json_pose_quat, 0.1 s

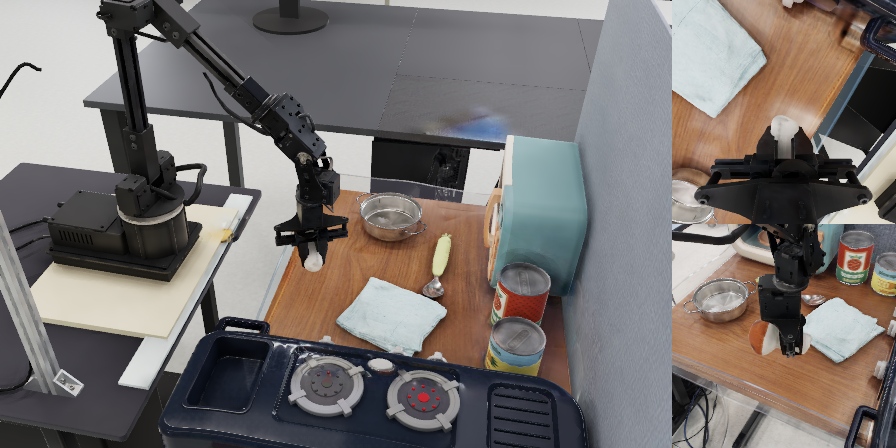R 245 -27 73, -1 1 -100, -90 -43 1, 17. Camera 436 -698 640, -18 78 -60, 97 23 0
{"arm": {"position": [0.245, -0.027, 0.073], "rotation": [0.000, -0.846, 0.534, 0.009], "gripper": 0.017}}

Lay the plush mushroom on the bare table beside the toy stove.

{"arm": {"position": [0.239, -0.070, 0.063], "rotation": [0.001, -0.814, 0.582, 0.007], "gripper": 0.011}}
